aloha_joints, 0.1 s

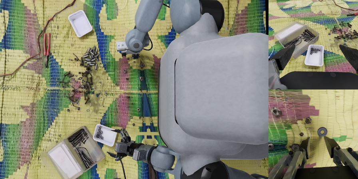R joints -48 32 -49 103 98 -24 46, 168 -256 25, 0 0 -100, 9 -100 0, 36. L joints 116 -72 -28 -123 -10 15 -2, 292 202 223, 79 -14 -59, -18 -98 -1, 101. Camera 174 20 1358, 0 -6 -100, -100 0 0
[2.017, -1.259, -0.493, -2.153, -0.177, 0.254, -0.042, 1.00, -0.844, 0.554, -0.848, 1.795, 1.711, -0.423, 0.799, 0.36]

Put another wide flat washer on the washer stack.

[2.017, -1.259, -0.493, -2.153, -0.177, 0.254, -0.042, 1.00, -0.834, 0.548, -0.843, 1.776, 1.710, -0.434, 0.777, 0.36]
